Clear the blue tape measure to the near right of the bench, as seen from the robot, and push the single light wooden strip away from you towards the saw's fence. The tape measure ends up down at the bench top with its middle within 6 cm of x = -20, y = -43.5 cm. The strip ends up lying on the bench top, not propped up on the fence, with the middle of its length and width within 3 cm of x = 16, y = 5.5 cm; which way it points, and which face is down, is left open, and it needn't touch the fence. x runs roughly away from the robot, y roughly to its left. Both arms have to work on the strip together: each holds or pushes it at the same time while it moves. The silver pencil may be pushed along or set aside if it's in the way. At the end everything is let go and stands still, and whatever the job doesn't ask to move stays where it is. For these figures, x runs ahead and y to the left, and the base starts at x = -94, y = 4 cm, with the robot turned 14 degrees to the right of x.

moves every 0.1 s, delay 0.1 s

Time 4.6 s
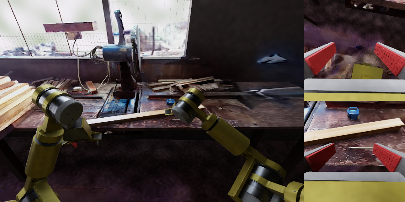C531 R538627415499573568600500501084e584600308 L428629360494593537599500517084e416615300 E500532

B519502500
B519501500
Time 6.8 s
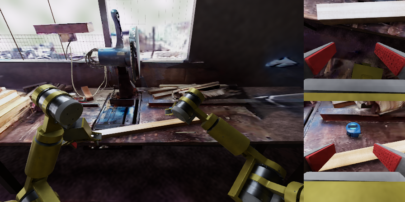C531 R533630420499573568600500501084e579602313 L423632365494593537598500517084e411617305 E500532

B519501500
B519502500
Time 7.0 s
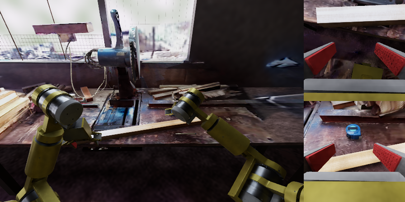C532 R535628420499573568600500501084e582601313 L426630365493593537598500518084e414615305 E500532

B519502500
B519502500
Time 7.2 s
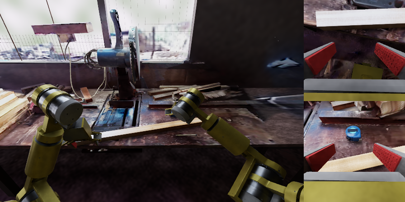C532 R538625418498573568600500503084e587598311 L430627360493593536598500519084e419613300 E500532

B519501500
B519501500
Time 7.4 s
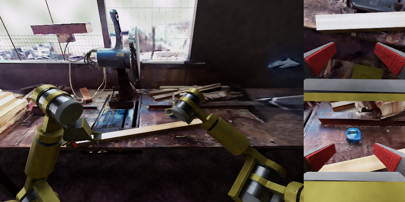C531 R534628417499573568600500501084e579601309 L424630362494593537599500517084e412616302 E500532

B519501500
B514501500
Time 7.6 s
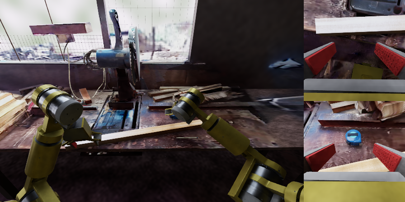C530 R537623423499573568600500501084e583596316 L427626368493593537598500518084e416611308 E500532

B509501500
hold
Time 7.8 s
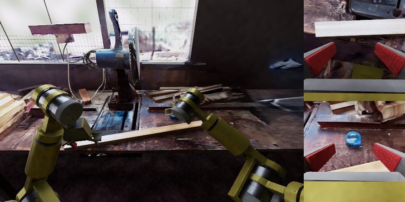C531 R535625416499573568600500502084e582597309 L426627360493593537598500518084e414612300 E500532

hold
hold
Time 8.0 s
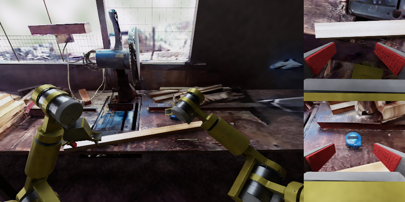C532 R537627419499573568600500502084e584600312 L428629364493593537598500518084e416614304 E500532

hold
R498504509501499500500
R496508517501497500500
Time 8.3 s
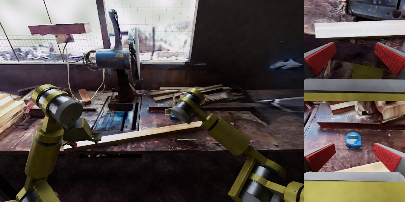C532 R537627420499573568600500502084e584600312 L428629364493593537598500518084e416614304 E500532

R497513519500497500500e511488508
R498515520500497500500e513487509
